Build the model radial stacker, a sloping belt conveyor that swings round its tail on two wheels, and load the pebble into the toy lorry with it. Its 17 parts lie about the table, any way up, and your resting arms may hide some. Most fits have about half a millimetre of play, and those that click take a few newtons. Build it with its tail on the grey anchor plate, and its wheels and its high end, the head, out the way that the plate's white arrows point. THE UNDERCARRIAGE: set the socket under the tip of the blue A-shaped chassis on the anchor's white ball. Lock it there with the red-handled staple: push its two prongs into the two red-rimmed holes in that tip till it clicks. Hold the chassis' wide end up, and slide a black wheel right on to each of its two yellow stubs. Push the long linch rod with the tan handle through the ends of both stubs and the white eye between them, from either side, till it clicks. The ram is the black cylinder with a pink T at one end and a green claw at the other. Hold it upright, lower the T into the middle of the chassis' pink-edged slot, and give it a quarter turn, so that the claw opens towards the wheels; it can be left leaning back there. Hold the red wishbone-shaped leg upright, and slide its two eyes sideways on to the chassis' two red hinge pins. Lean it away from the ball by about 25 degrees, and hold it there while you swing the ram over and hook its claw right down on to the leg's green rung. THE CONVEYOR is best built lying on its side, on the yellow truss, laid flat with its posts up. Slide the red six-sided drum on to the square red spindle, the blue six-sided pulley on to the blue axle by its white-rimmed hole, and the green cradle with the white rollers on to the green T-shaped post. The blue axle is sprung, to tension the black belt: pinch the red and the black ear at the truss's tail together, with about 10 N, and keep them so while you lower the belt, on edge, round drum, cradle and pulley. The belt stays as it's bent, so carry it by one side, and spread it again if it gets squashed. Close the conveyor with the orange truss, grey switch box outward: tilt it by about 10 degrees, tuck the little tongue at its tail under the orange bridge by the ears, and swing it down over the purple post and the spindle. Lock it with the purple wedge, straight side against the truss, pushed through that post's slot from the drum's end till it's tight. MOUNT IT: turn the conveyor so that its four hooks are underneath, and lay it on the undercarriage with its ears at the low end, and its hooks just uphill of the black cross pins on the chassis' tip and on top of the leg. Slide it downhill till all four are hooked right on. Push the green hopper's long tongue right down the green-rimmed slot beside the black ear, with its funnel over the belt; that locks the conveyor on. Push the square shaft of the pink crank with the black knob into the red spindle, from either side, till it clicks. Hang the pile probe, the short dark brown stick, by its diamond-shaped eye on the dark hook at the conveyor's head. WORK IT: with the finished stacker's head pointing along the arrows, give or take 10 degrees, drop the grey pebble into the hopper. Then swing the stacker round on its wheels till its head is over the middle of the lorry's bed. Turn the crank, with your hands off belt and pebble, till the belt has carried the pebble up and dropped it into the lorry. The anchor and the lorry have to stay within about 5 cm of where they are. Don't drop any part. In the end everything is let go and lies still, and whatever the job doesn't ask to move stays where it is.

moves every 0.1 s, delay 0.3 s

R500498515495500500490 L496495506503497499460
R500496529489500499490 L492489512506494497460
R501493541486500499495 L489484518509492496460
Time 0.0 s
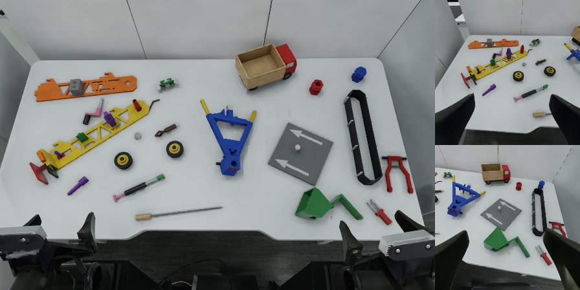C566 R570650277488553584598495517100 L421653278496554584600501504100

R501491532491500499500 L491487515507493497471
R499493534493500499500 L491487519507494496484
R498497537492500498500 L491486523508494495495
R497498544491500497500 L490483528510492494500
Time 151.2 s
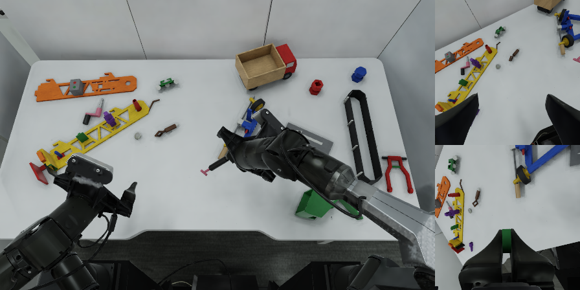C566 R505664317463587533571550450006 L439655300513572568591518464090

R532506532504500482495 L490483502502494491500
R534506532504500481495 L499481503503498490500
R532506530503500482495 L505481503504501490500
R534505529503500482495 L506485504504502493500
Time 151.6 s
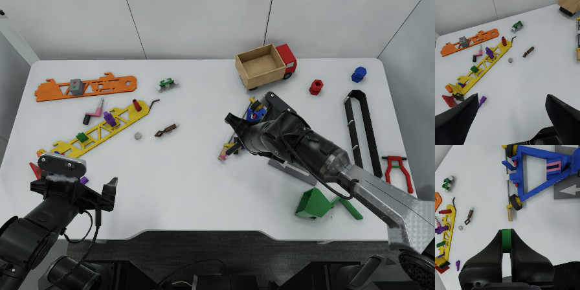C566 R514664327477590538579540453006 L430653300506573568597511479090

R537504529503500481495 L506488504504503496500
R534504524502500482495 L505491504503502498500
R534502521502500481495 L503491504503501499500
R533501517501500482495 L503491504503501499500
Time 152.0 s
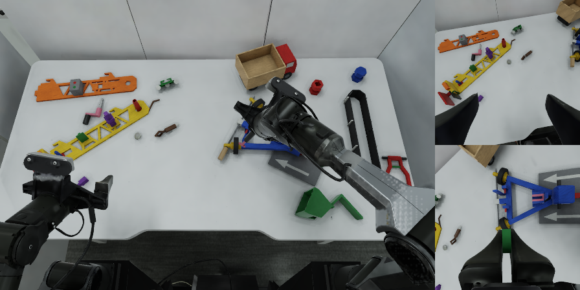C566 R523665336493591541584528453006 L429651299511573568598503481090

R531501515501500483495 L502492504503501499500
R523501511500500487495 L502494504
R518506507500499490495 L502496503
R515510505500499491495 L501497502
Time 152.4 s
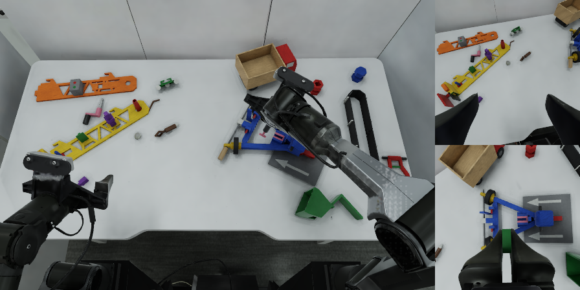C566 R533665342509590543587514453006 L430650299512572569598503480090

R514512503500499492495
R511515502499499494495
R508516501499499496495
R505515501
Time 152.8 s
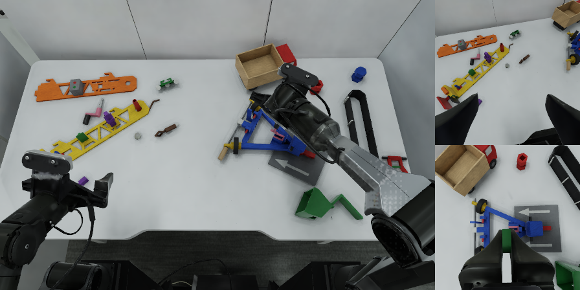C566 R538665344517588544588506453006 L430649300513570570598503480090

R504515501
R504515501
R504514501
R504511501
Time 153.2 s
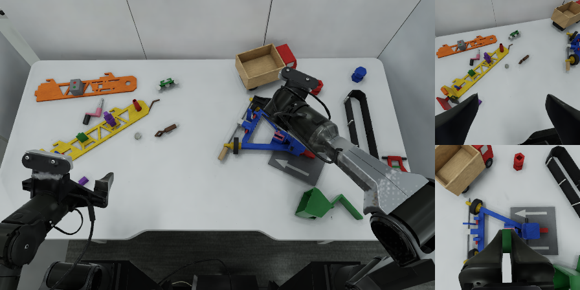C566 R539668344519588543589503454006 L430649300513570570598503479090

R504508501
R504507501
R504507501
R503506501
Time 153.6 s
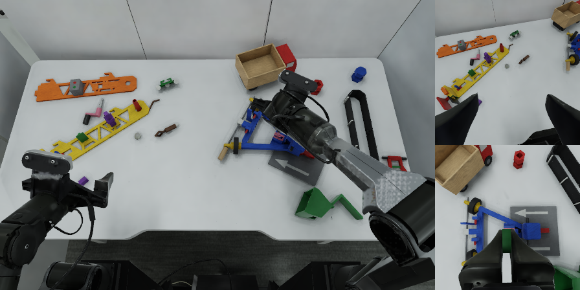C566 R540670344519588544589504454006 L430649300513570570598503480090

R502503501
hold
hold
hold
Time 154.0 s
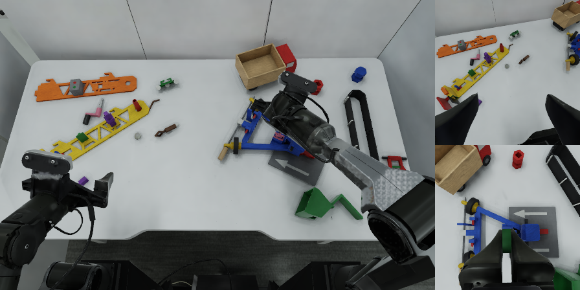C566 R540672344520588543589502454006 L430649300513570570598503480090

hold
R500500500500501500495
R500499501501502500495
hold
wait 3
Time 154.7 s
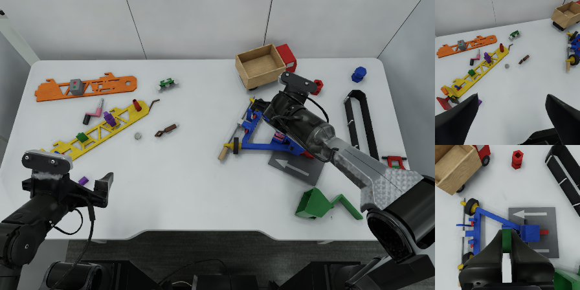C566 R541672345521588543588502453006 L430649300513570570598503480090

R499500500
R499500500500501500495
R499501500
R499503500
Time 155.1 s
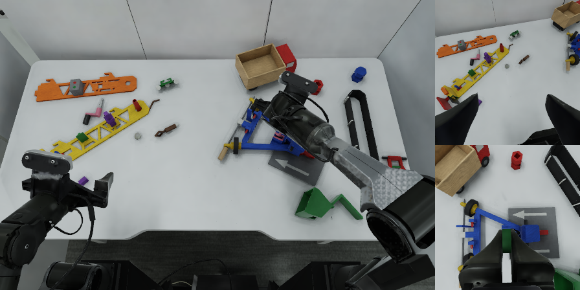C566 R541672345521587544588502453006 L430648300513570570598503480090

R499504500
R499506500
R499508500
R499509499
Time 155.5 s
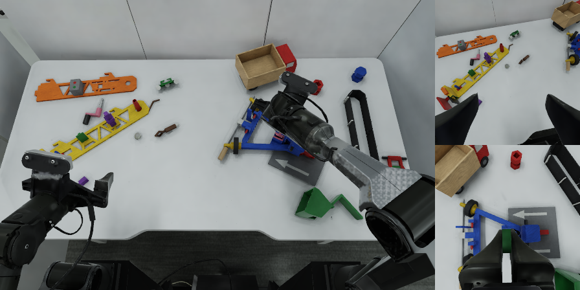C566 R541673345522587543588502452006 L430648300513570570598503480090

R499510499
R499510499
R500509499
R500506498
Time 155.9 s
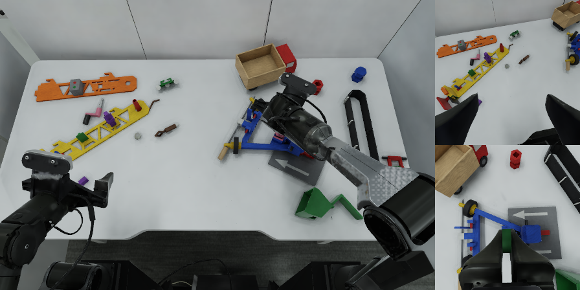C566 R541674345522587543587502451006 L430648300513570570598503480090

R500503498
R500502499
R500502499
R500502499
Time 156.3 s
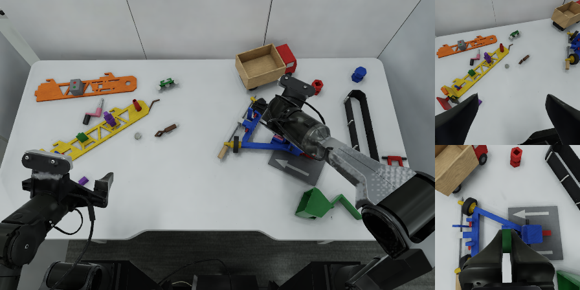C566 R541676345522587543587502451006 L430648300513570570598503480090

R500502499
hold
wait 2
R502500498500502500495
R503500498500503500495
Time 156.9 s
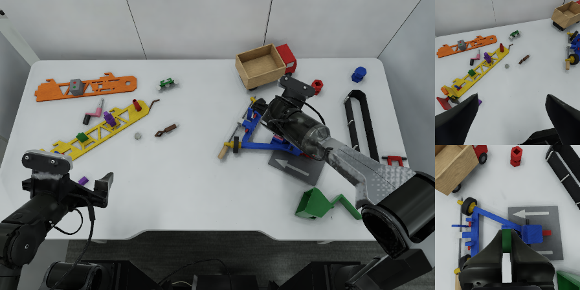C566 R541676345522587543588502452006 L430648300513570570598503480090

R503500498
R503500498
R502500498
R502500498
R502500498
R502500498
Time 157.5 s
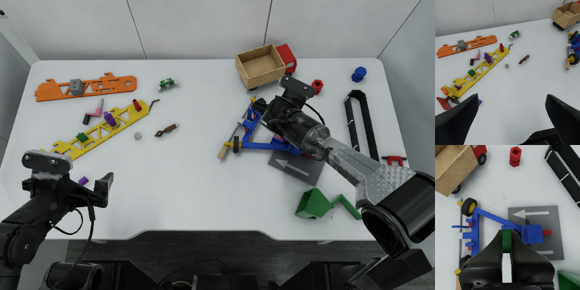C566 R541676345522587544587503450006 L430648300513570570598503480090

R501500498
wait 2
R501500499499495500495
R500500500499490499495
R499500500500486499495
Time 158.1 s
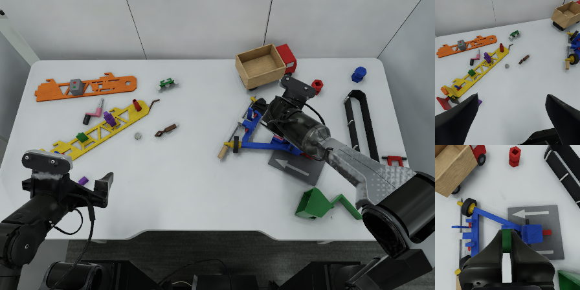C566 R541676345522587544586503450006 L430648300513570570598503480090

R498500501500485500495
R498500501500484500495
R498500501500484500495
R500500502499489500495
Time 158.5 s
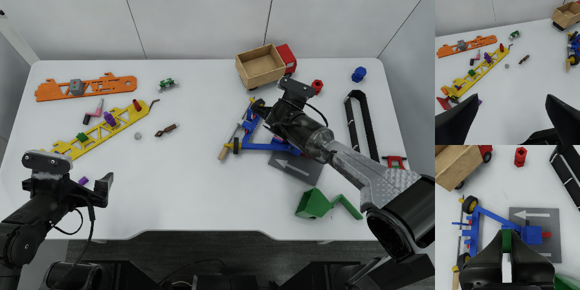C566 R541676344519587545591502459006 L430648300513570570598503480090

R501500502499494500495
hold
hold
hold
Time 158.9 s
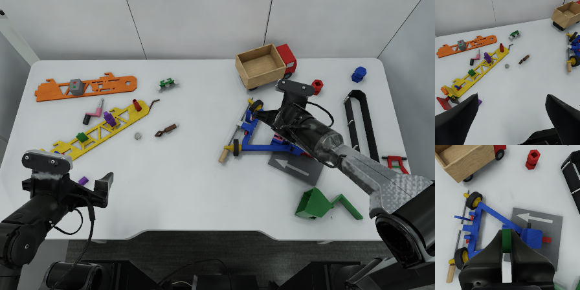C566 R541676344512587547596501473006 L430648300513570570598503480090

R500500501500492501495
R500500500500484500495
R499501499500478500495
R499500499500476499495
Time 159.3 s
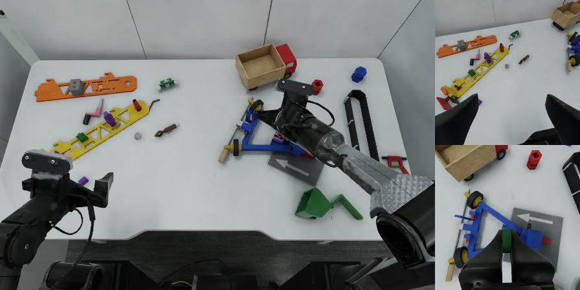C566 R541676344511587547597501475006 L430648300513570570598503480090

R499500499501475499495
R499501499501475499495
R498500500500475499495
R498500500500476499495
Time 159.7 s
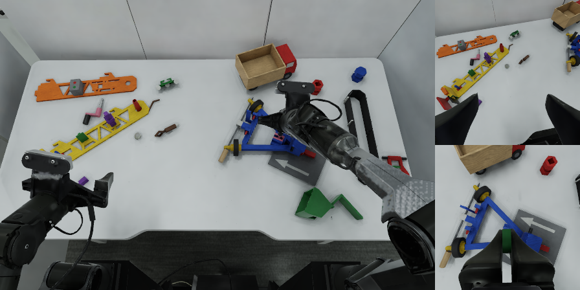C566 R541676344500587549600502497006 L430648300513570570598503480090

R498500500500476499495
R498500499500476500495
R499501499500476500495
R499501499500476500495
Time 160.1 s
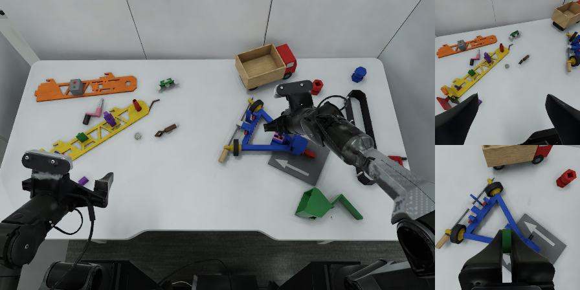C566 R541676344487587547597502524006 L430648300513570570598503480090

R498500499500476500495
R498500499500475499495
R497500499500474499495
R498500501500474499495
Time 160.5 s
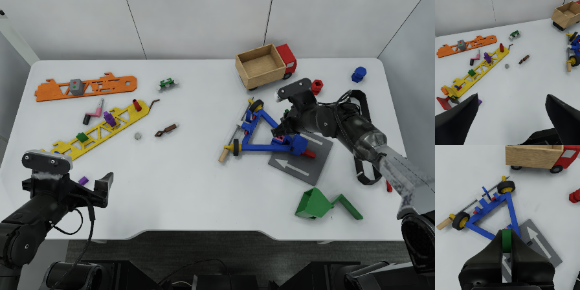C566 R541676344475587542587502549006 L430648300513570570598503480090

R498500501500474500495
R499500501500475500495
R499500501500475500495
R499500501501475500495
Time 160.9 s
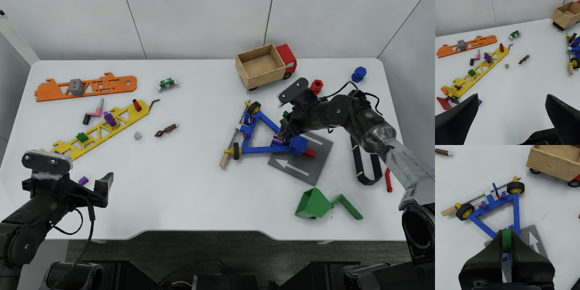C566 R541676343464587533571502571006 L430648300513570570598503480090

R502500501503483503495
R505500499504490507495
R505500500503496506495
R505500500503499507495
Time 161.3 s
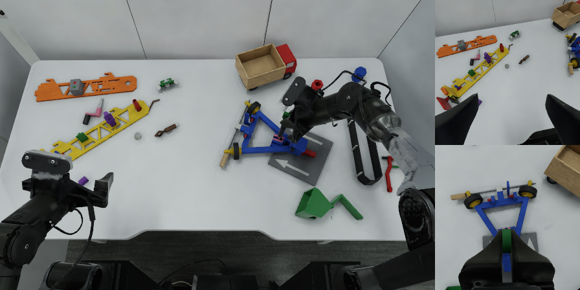C566 R541676343456587523549502587006 L430648300513570570598503480090

R505501499504500507495
R505501499504500507495
R505501498504500507495
R505501498504500508495
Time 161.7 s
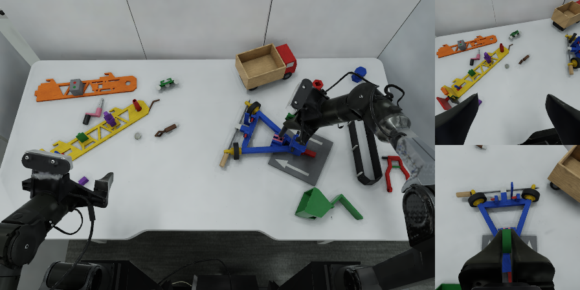C566 R543676342449583523544503590006 L430648300513570570598503480090

R505500499504500507495
R503500500503500504495
hold
hold
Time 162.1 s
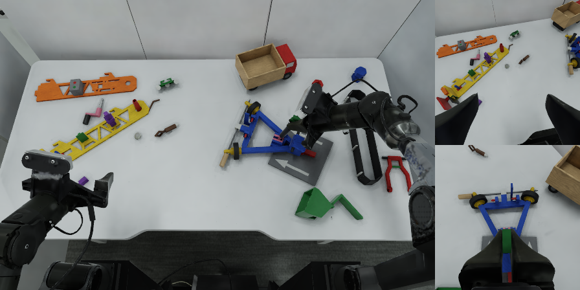C566 R545677341442577526544502590006 L430648300513570570598503480090

hold
hold
hold
R500500501500501500514
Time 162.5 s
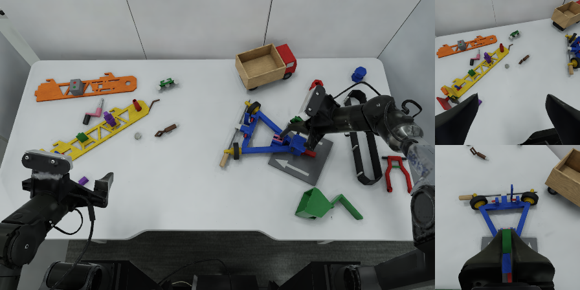C566 R545677341440575527543502590006 L430648300513570570598503480090

R500500501500501500512
R500500501500501500509
R500498502
R500498502
R500498502
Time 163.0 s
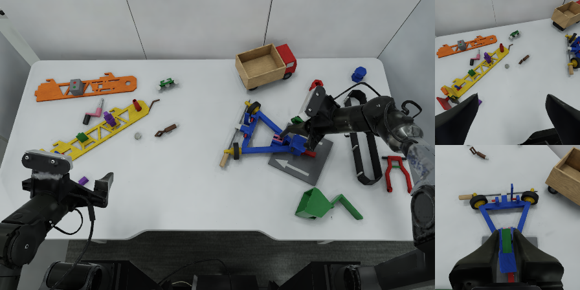C566 R545677341440576527544502590017 L430648300513570570598503480090

R500498501
R500498501
R500499501
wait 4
R508489497
R516479492
R527477487498503498500
R534481484496506496500
R540494485493510494514
R543504488491513493514
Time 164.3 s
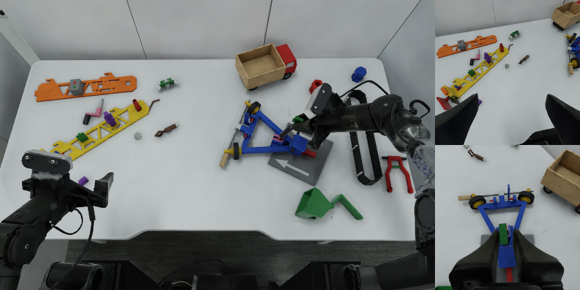C566 R549673341441575529546502589017 L430648300513570570598502480090

R534508491492512494508
R534511492491512494500
R536514492490513494500
R534514492491512495500
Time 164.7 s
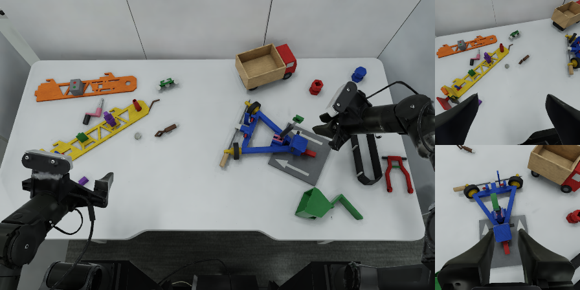C566 R561670338449580531557504582031 L430648300513570570598502480090

R536515492491513495500
R538517493490514495500
R534517494490513495500
R536519493489513496500
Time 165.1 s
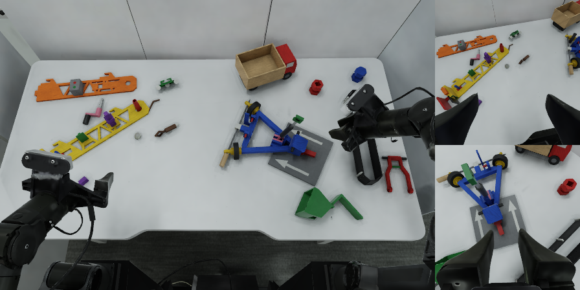C566 R572673336458585531568508572031 L430648300513570570598502480090

R538520492489514496500
R535519491490512496500
R536520490490513495500
R538521489489514495500
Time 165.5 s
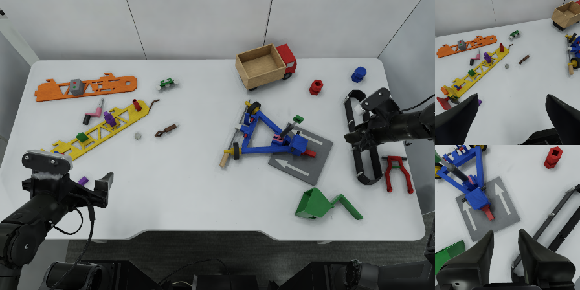C566 R584677334466590528579511560031 L430648300513570570598502480090

R535520489490513496500
R536520488490513496500
R537520486490514496500
R535519487491513496500
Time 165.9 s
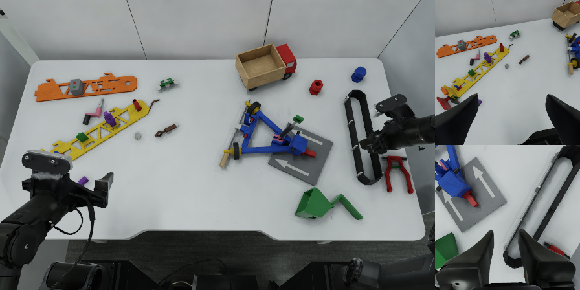C566 R595682330473594523588514545031 L430648300513570570598502480090

R536519485490513495500
R537520483490514495500
R534518484490512495500
R534518482490513495500
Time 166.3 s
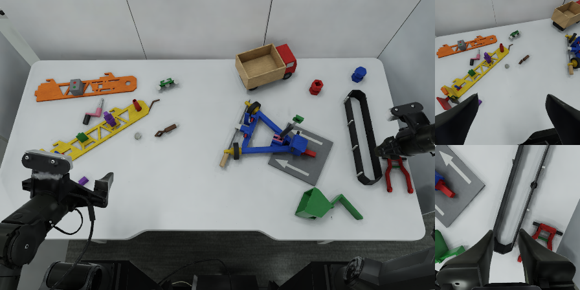C566 R606687326479596518594515529031 L430648300513570570598502480090

R532517482491512495500
R529516482491511495500
R522513487493508496500
R518511489494507496500
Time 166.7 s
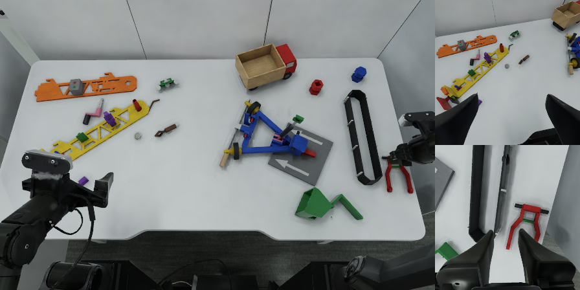C566 R616691321486598511598512513031 L430648300513570570598502480090

R516509490495506496500
R515508490495505496500
R513507491495504496500
R512507492496503497500
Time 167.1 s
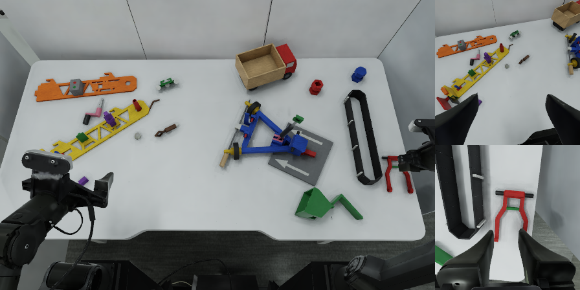C566 R623694317491599505600509502031 L430648300513570570598502480090

R511507493496503497500
R510507493496503497500
R510506494496503497500
R508506494497502497500
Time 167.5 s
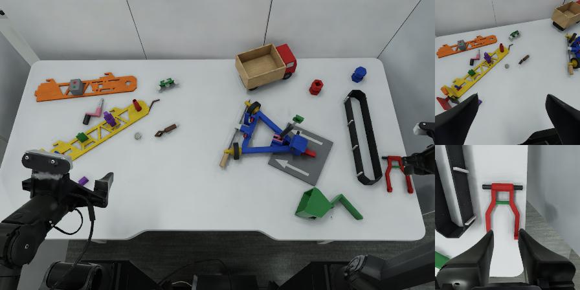C566 R626695315494600502600506496031 L430648300513570570598502480090

R506505496
R504505497
R502505497
R502505497
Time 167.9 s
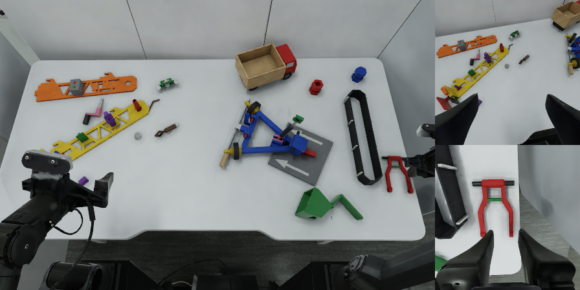C566 R628696313497600499600503492031 L430648300513570570598502480090

R501505497
R501504498
R500503498
R499502498
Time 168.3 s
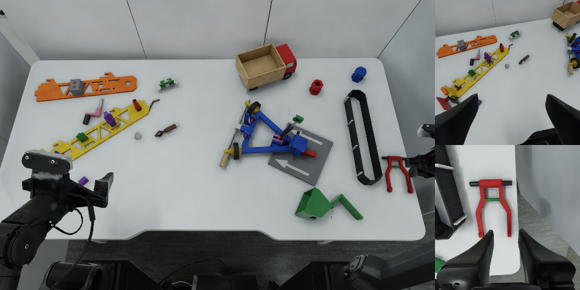C566 R629696313498600499600502492031 L430648300513570570598502480090

hold
hold
R500510499
R502518500
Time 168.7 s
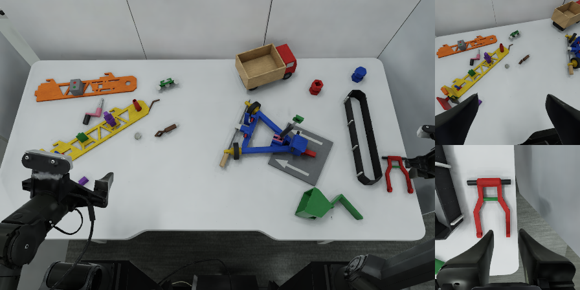C566 R629697313498600498600502493031 L430648300513570570598502480090

R502517500
R502517500
R501515500
R501514500
R501511500
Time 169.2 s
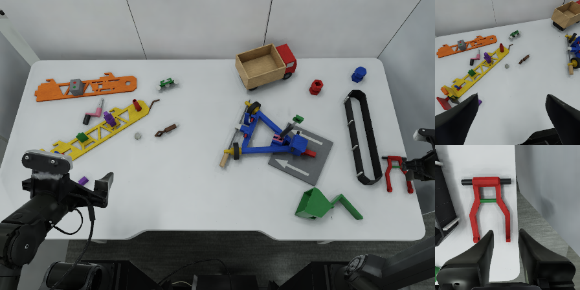C566 R630701313498600498600502492031 L430648300513570570598502480090

R501509500
R501508500
R500509499
R500508499
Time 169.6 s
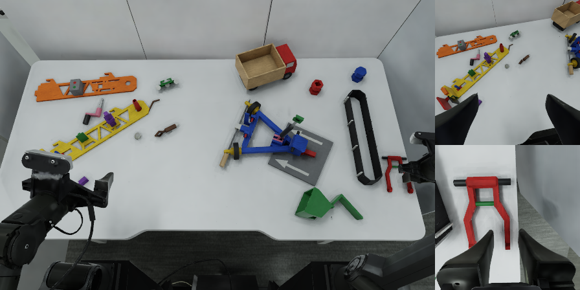C566 R630706313498600498600502492031 L430648300513570570598502480090

R500507499
R500505500
R500503500500500500484
R500502500500500500484
